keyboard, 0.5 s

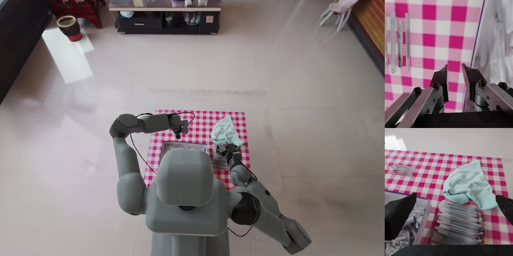R 200 1175 544, -9 58 81, 100 2 10, 100. L -112 1352 689, 3 99 11, 10 11 -99, 19. Camera 1446, -1 87 49, 100 1 0

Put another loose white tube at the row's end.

L> d5 f6 s41 k3 q3 j1
